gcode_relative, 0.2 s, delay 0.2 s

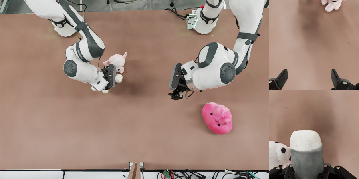R 489 -127 145, -22 37 -90, 96 -6 -26, 41. L 567 205 221, -21 -36 -91, -95 28 11, 89. Camera 875 27 1041, -34 -3 -94, 0 100 -3

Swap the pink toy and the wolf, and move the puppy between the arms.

T1 G91 G1 X-1.5 Y20.0 Z0.1 A0.2 B-0.4 C2.1 S1.9
T2 G91 G1 X-11.2 Y-19.6 Z-1.7 A-2.9 B0.9 C4.2 S88.9
